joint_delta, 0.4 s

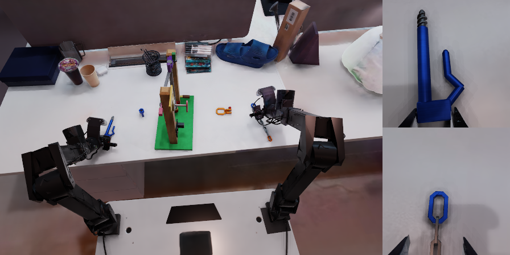R joints -12 96 51 0 -17 -16, 427 -331 44, 69 15 -71, 21 -98 -1, 42. L joints 19 91 34 7 24 27, 357 357 13, 67 -20 -71, -27 -96 1, 28. Camera -145 8 863, 52 -3 -85, -8 -100 -2

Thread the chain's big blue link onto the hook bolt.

R500500500500500500501 L515433512417509514472
